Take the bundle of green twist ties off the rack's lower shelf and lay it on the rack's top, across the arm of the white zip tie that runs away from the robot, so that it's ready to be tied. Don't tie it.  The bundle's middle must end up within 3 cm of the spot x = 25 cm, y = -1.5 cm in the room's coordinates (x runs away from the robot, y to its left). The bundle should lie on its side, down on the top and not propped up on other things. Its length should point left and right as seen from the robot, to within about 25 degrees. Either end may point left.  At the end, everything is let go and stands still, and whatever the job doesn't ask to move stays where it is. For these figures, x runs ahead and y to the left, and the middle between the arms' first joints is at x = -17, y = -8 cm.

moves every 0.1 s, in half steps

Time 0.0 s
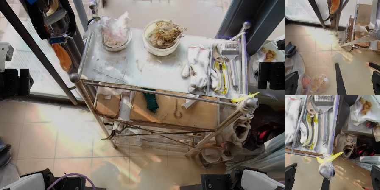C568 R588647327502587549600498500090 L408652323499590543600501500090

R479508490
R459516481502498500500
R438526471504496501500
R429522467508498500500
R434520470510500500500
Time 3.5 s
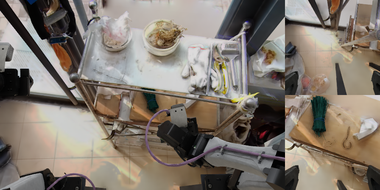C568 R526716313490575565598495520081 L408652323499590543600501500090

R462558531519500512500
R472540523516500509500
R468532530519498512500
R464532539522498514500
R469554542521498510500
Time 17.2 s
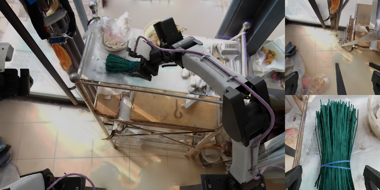C568 R490685356426566509516505599076 L408652323499590543600501500090

R549358456510498506516
R548384452507496505511
R533424464505496505506
R519454475
R506470482
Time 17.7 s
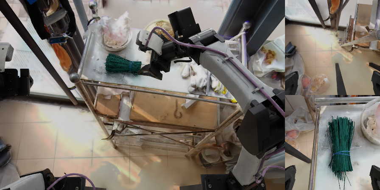C568 R497671351424564510516503599089 L408652323499590543600501500090

R503476485
R501474487
R502474489507498503500
R501476494507500503500
R499484496
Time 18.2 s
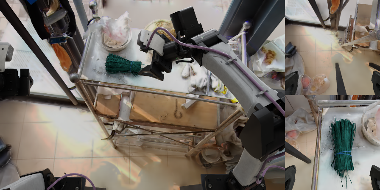C568 R497667350424564510515502599089 L408652323499590543600501500090

R498496500
R497504503
R499506504
R499504504
R499504504
R499504504
R499504504
R499504504
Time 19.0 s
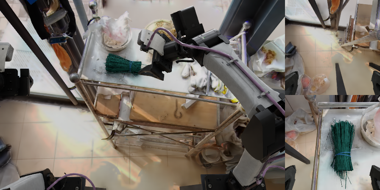C568 R497667350423563511515501599089 L408652323499590543600501500090

R500504502
R500504502
R500504502
R500504502
R500504502
R500504502
R500504502
R500504502
R500504502
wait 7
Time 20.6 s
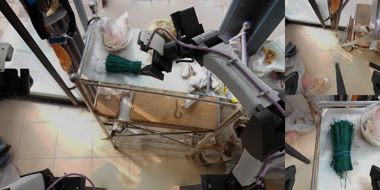C568 R497667350424563511515501599089 L408652323499590543600501500090

hold
hold
hold
